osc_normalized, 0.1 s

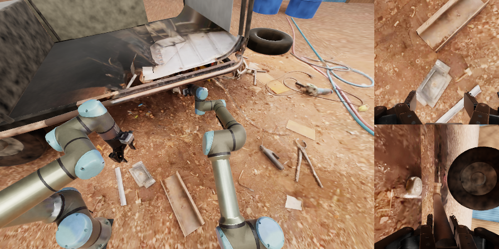R 1006 -48 193, 85 34 -41, 37 18 91, 27. L 301 231 292, -5 -18 -98, -97 26 0, 71. Camera -60 -39 972, 64 -2 -77, 1 -100 3

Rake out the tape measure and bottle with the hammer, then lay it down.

[0.000, 0.000, 0.000, 0.000, 0.000, 0.000, 1.00, 0.000, 0.000, 0.000, 0.000, 0.000, 0.000, -0.61]
